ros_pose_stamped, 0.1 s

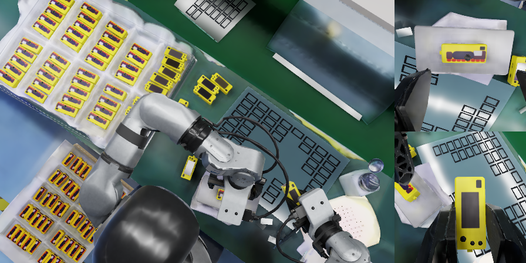R 239 -179 170, 29 65 -71, 91 -41 0, 25. L 170 -63 140, -25 -8 -96, -35 94 1, 79. Camera 117 -8 937, 14 11 -98, 59 -81 0
right_pose: {position: {x: 0.2386, y: -0.1794, z: 0.1699}, orientation: {x: -0.775, y: -0.502, z: -0.321, w: 0.210}}
right_gripper: {position: 0.0247}
left_pose: {position: {x: 0.1699, y: -0.0630, z: 0.1396}, orientation: {x: 0.178, y: -0.975, z: 0.019, w: 0.133}}
left_gripper: {position: 0.0793}

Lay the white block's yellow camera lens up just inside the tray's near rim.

right_pose: {position: {x: 0.2386, y: -0.1797, z: 0.1698}, orientation: {x: -0.778, y: -0.499, z: -0.320, w: 0.209}}
right_gripper: {position: 0.0101}
left_pose: {position: {x: 0.1694, y: -0.0640, z: 0.1365}, orientation: {x: 0.178, y: -0.975, z: 0.020, w: 0.131}}
left_gripper: {position: 0.0798}
